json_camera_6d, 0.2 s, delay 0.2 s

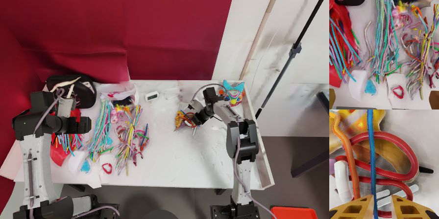R 175 58 1098, -36 37 86, 68 -52 51, 16. L -357 61 782, 4 9 100, 100 -2 -4, 94. Camera 981, -2 -56 -83
{"right": {"position": [0.175, 0.058, 1.098], "rotation": [-0.638, -0.767, 0.065, 0.680, -0.523, 0.515], "gripper": 0.016}, "left": {"position": [-0.357, 0.061, 0.782], "rotation": [-0.017, -0.996, 0.086, 0.999, -0.020, -0.039], "gripper": 0.094}}

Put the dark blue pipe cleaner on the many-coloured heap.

{"right": {"position": [0.170, 0.062, 1.100], "rotation": [-0.651, -0.756, 0.066, 0.667, -0.529, 0.524], "gripper": 0.011}, "left": {"position": [-0.357, 0.061, 0.782], "rotation": [-0.017, -0.996, 0.085, 0.999, -0.020, -0.039], "gripper": 0.094}}
